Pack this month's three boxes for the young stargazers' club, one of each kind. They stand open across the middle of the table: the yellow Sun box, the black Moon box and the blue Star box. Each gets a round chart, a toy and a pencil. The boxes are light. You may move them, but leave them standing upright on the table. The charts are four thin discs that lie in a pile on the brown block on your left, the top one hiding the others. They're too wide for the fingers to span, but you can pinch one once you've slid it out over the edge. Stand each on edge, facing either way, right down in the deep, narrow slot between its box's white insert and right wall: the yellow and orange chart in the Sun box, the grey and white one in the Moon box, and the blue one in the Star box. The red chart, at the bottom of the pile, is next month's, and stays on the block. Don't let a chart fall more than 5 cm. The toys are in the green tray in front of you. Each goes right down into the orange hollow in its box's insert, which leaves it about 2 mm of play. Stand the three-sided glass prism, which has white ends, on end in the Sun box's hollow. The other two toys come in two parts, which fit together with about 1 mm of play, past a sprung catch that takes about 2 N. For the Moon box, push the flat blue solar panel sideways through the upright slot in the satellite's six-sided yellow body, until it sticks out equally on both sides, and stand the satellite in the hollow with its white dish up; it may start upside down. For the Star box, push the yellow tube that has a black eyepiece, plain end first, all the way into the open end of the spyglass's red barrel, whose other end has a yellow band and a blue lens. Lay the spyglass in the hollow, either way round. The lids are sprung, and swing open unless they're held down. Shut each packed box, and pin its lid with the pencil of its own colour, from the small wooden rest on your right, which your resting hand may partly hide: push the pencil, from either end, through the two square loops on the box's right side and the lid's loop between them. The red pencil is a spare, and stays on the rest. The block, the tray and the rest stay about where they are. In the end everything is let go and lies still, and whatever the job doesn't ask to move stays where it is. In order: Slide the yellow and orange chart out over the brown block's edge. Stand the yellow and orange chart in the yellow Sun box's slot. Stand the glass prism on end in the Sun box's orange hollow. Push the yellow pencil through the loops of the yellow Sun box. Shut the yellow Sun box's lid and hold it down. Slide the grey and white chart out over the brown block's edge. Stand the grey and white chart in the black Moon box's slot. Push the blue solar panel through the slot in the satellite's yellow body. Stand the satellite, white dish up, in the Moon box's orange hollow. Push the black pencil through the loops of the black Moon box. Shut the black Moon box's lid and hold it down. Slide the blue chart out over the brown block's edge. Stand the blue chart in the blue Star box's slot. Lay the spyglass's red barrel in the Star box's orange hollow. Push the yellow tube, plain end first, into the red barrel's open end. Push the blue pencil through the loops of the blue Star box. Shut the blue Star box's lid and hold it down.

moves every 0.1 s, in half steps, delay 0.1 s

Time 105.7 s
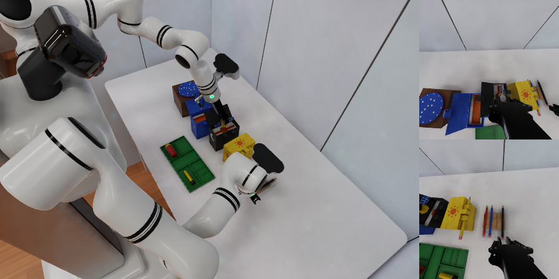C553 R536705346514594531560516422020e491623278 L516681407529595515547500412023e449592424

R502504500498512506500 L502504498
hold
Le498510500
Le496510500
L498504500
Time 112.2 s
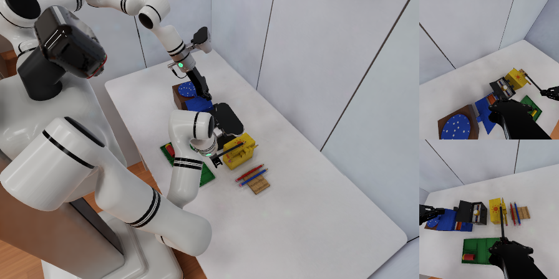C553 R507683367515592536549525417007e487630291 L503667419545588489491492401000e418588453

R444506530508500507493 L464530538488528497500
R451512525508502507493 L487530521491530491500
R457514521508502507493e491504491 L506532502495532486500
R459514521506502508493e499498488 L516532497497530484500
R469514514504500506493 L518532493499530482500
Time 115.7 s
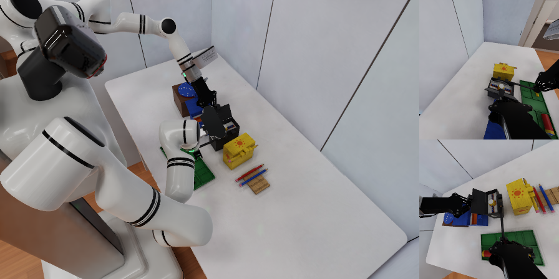C553 R491693383504588548543542420007e487629291 L509683416548577457434499425000e418606446

Re514490495 L525494456
R502500500 L527500450
R502500500 L527508450
R502500500 L529508450
R502500502 L521520459
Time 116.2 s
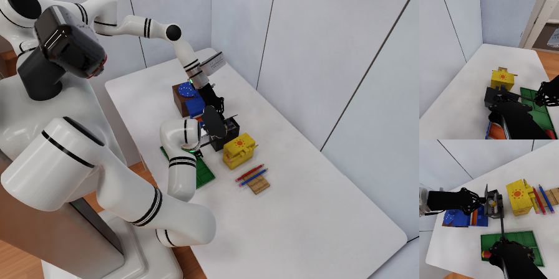C553 R491693384504588548543542420007e489628291 L516682406548577458433500425000e424606443

L514528465
L505528480
R502500502 L501518488e501520484
R506500504 L500508496e497514490
R510500505 L498504498
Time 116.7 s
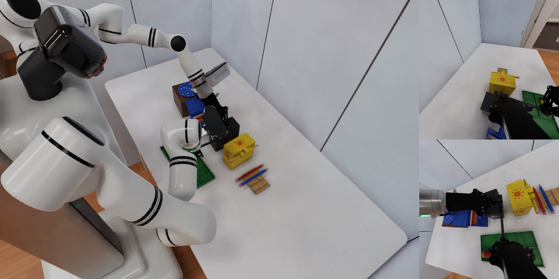C553 R491693384504588548543542420007e490628292 L519687400548577458433501426000e427610439

R521498513
R531498518
R535498520
R533500518
R531500516
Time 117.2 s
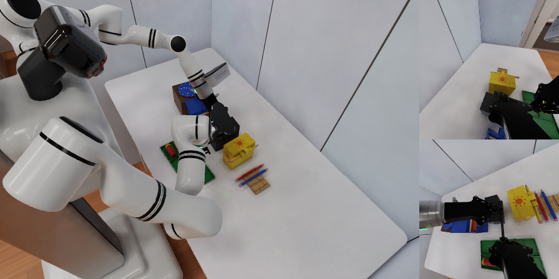C553 R498693387504588548543542420007e492626295 L518687400548577457433500426000e427610438

R527498514
R521498513
R512500507
R510500505
R510500505
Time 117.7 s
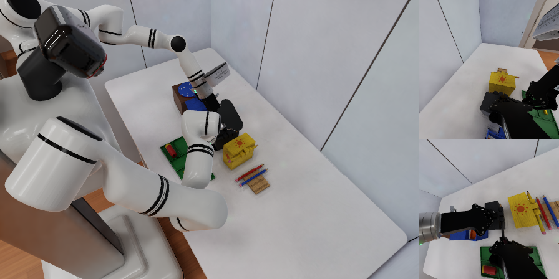C553 R503693390504588548543542420007e495624298 L518688400548577457433500426000e427610438

R512498507
R512498507
R512498507
R510500505
R508500504
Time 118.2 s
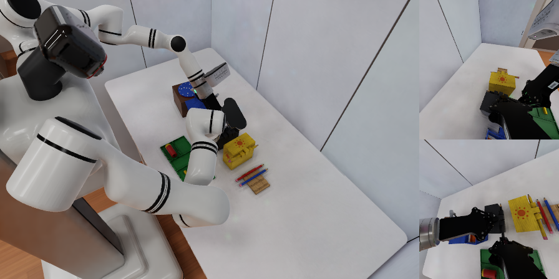C553 R505693391504588548543542420007e496624299 L518688400548577457433500426000e427610438

R504500502
R502498502
hold
hold
R502500500502500500514
R502500500500500500507
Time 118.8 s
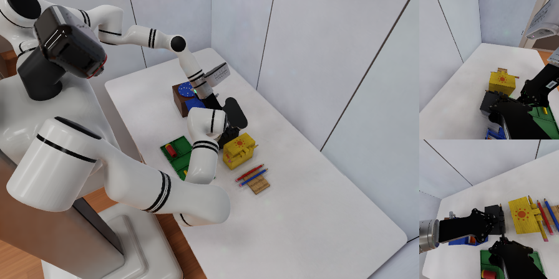C553 R506693392504588548543542420008e496623299 L518688400548577457433500426000e427610438

R500500500500500500505
hold
hold
hold
R499476486 L496478502
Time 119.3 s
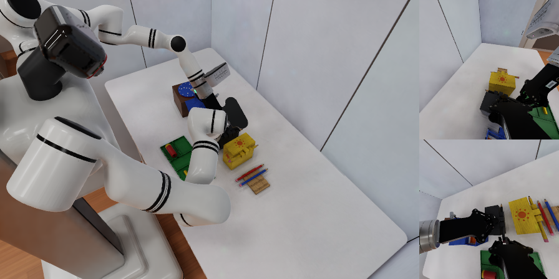C553 R506693392504588548543542420015e497623299 L518688400548577457433500426000e427610439

R498452472 L494456506
R506466464500492496500 L492458537506500496500
R510492461502482492500 L488474565514500495500
R510504461501480490500 L481484577516498497500
R507502476502488494500 L489486551510498497500
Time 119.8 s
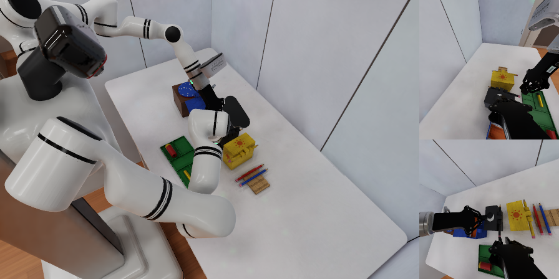C553 R507686385503587550551541425015e498621292 L515681408548579461433505426000e423606444

R505500478502486494500 L487486551510498497500
R506500474504480492500 L486484559512500495500
R510502463502480492500 L483482575516498495500e467492520
R506502474500488494500 L489486551510498497500
R507500476502486494500e492498474 L489486547510500497500
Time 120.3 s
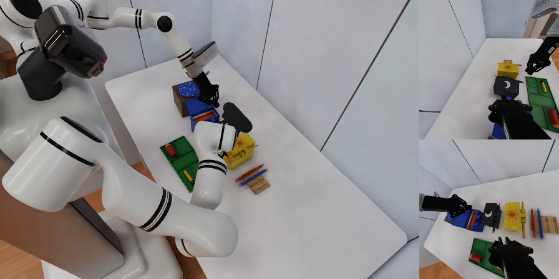C553 R508687379501586551565539434015e499618284 L510679422550581470434514426000e416603449

R504500474504480492500e490498469 L485484557514500495500
R508502465504482492500 L482480573516498495500
R505500476502488494500 L489484551510498495500
R506502474502486494500 L489488551514502499500
R506500470503478490500 L486492559520508503500
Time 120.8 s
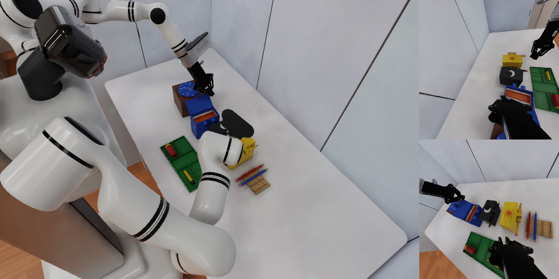C553 R509686373499585553576535446015e498617276 L506677436551583479434522428000e411600452

R510502461501480490500 L482494569524508505500
R509500457501476488500 L482502565528510506500
R507496455503470486500 L480508565533514510500
R503488458503468486500 L483512557533518514500
R500480462503468486500 L485512555533518516500e528492494
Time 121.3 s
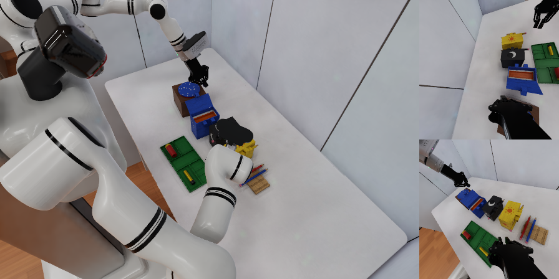C553 R510686364495583555591527469015e497612268 L499679452543590495425532442000e412596454

R494472472503472488500 L489512545529516514500e526498492
R491472481503476490500 L492512533523514511500
R491476485503478490500 L496510526519512509500
R495488490502490496500 L501504512510506503500
R496490492500492496500 L506508502
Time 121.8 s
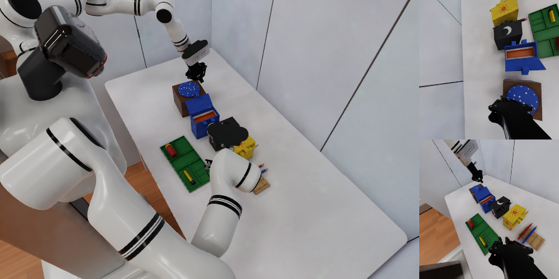C553 R509680359491582556598518491015e497606263 L495683463532594511415534459000e417594452

R494486494500490496500 L506514498502502500500
R494486494502488496500 L504516500
R496488496502490496500e496500496 L506512498502502500500
R496490496500494496500 L508508500
R494494496500494496500 L508506498
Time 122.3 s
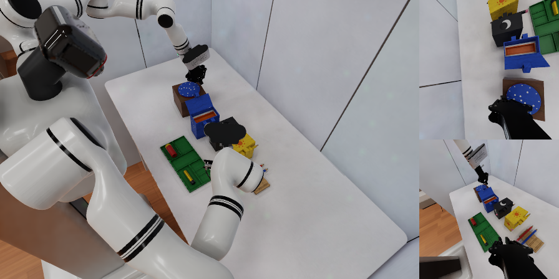C553 R508676357489582556599514499015e497604261 L495687464531594513414533461000e418596451

R496494496500494498500 L508506498502502498500
R498494494500494498500 L506508498
R498494496500494498500 L506506498
R500496498 L506502496
L506498496
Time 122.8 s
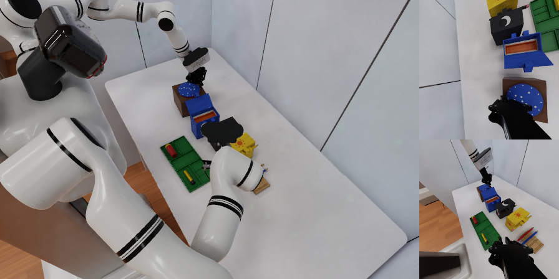C553 R507675357488582556599513503015e497604261 L495689464531594514414534462000e418597451

L506498496
L508496496
L508496496
L506498496
L504498498
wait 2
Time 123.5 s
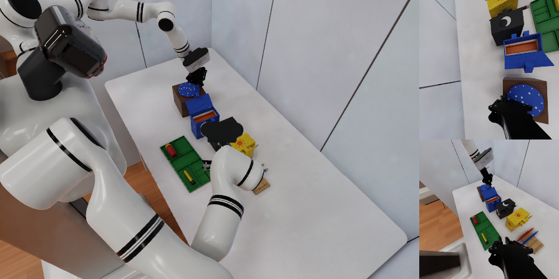C553 R507675357488582555599512504015e498604261 L495689464531594514414534462000e418597451

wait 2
L498500498
L496502494
L488502497
L482502499
L478502499
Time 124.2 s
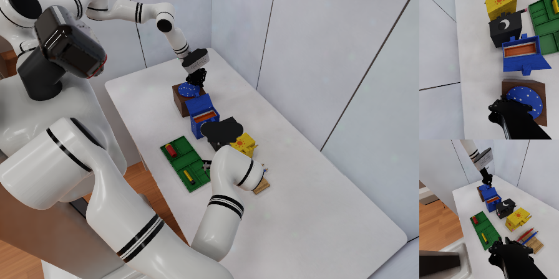C553 R507675357488582555599512504015e498604261 L495689462532594513414535462000e417597451

L478502497
L476504499
L478502499
L478502499
L482502501
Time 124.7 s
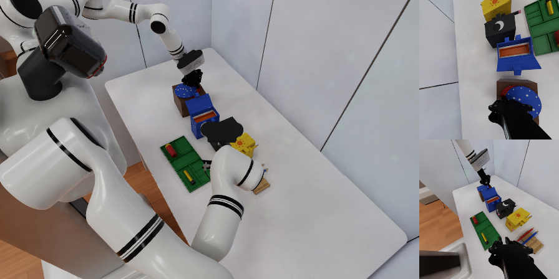C553 R507675357488582555599512504015e498604261 L491689460532594513414535462000e413597453

L482502503
L484502501
L484502501
L484504501
L486502503
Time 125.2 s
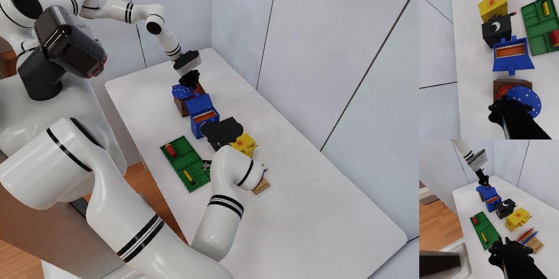C553 R507675357488582555599512504015e498604261 L488689459532594513414535462000e410597454

L490502503
L494502504
L496502504
L496502504
L494502504
L496502502
hold
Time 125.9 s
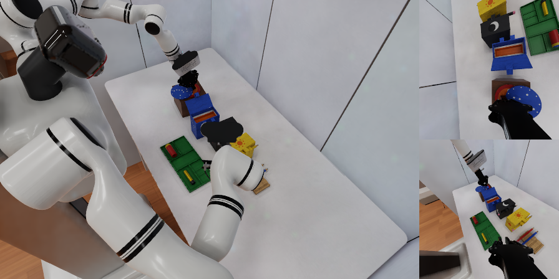C553 R507675357488582555599512504015e498604261 L487689459532594514414534462000e409597454

hold
hold
L488488495504502492500
L475474489509502479500
L459482490512500473500
L451496493514500471500
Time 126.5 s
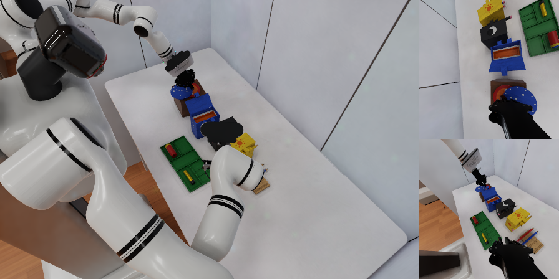C553 R507675357488582555599512504015e498604261 L484686457541590517418544464000e400598454

L449504487516502469500
L447504483514502469500
L448506477512500467500
L451504481512498467500
L450504477512498467500
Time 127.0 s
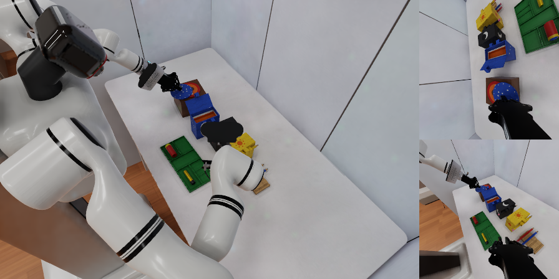C553 R507675357488582555599512504015e498604261 L473686454564572527434570473000e370609442

L452502477512500467500
L457506481512500467500
L465508484512498467500
L479510485510498467520
L491508487510498465520
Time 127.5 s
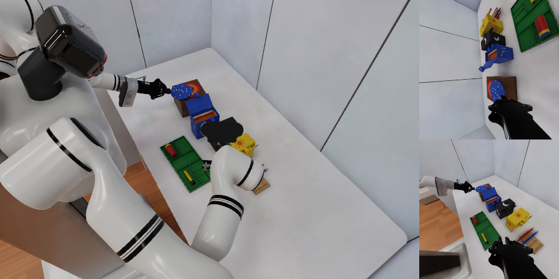C553 R507675357488582555599512504015e498604261 L463686451582546534457589484002e352622407

L497504490510498465516
L501504490510498463500
L512498495512500461500
L522494499512500459500
L528486502506502474500
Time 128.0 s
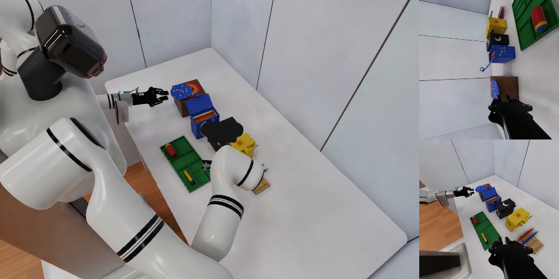C553 R507675357488582555599512504015e498604261 L460690450591517538483598495019e367633389

L528484502501502490500
L516490507
L510500505
L514498503500500498491
L512498503500500498491e497500516
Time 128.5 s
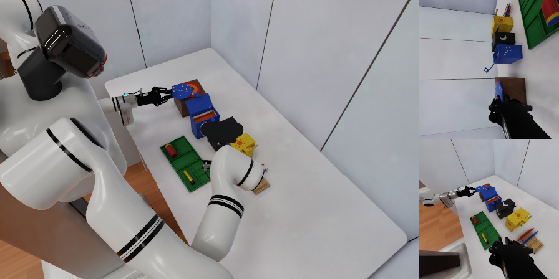C553 R507675357488582555599512504015e498604261 L465689451592510538491600497018e373636394

L510496505500500498493e493498516
L502498506500498500488
L500498504502498502490
hold
hold
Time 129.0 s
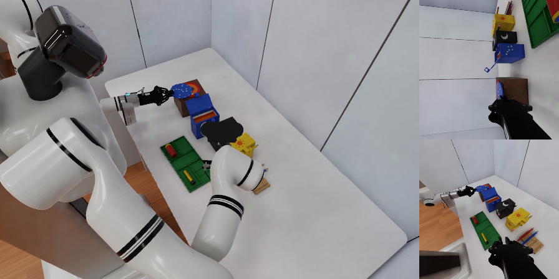C553 R507675357488582555599512504015e498604261 L466688451592509538491600497004e373636395

hold
hold
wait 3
L487480487492498500497
L476460475484494501497
L505448484474488504497
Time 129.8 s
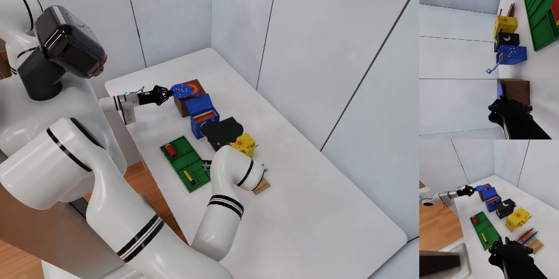C553 R507675357488582555599512504015e498604261 L466685449592510538492599493004e370634392

L544446497466484504498
L570436498466486502498
L568442500466484504498e493498514
L570442498466484506498
L574442493460486502498
